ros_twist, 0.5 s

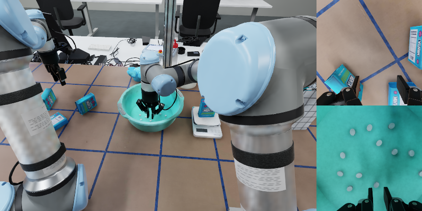R 504 57 47, 0 0 -100, -21 -98 0, 21. L 600 528 154, 0 0 -100, -54 -84 0, 61. Camera -111 -18 674, 74 5 -67, 7 -100 1

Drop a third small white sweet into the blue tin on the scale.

right_twist: {linear: {x: 0.001, y: -0.001, z: -0.002}, angular: {x: 0.00, y: 0.00, z: 0.00}}
right_gripper: {position: 0.021}
left_twist: {linear: {x: 0.000, y: 0.000, z: 0.000}, angular: {x: 0.00, y: 0.00, z: 0.00}}
left_gripper: {position: 0.061}
